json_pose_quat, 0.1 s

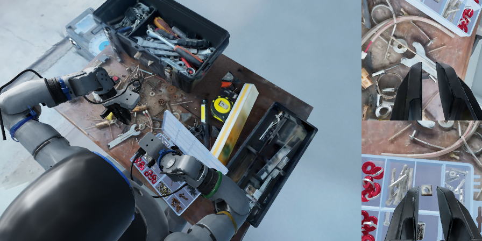R 160 68 35, 8 59 -81, 100 -8 4, 19. L 177 193 83, -16 -52 -84, -90 -26 34, 14. Camera 116 -68 680, 26 19 -95, 60 -80 0
{"right": {"position": [0.160, 0.068, 0.035], "rotation": [0.197, -0.696, -0.648, -0.240], "gripper": 0.019}, "left": {"position": [0.177, 0.193, 0.083], "rotation": [0.273, 0.790, -0.542, 0.086], "gripper": 0.014}}

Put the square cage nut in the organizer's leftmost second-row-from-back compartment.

{"right": {"position": [0.154, 0.053, 0.061], "rotation": [0.206, -0.680, -0.662, -0.239], "gripper": 0.018}, "left": {"gripper": 0.013}}
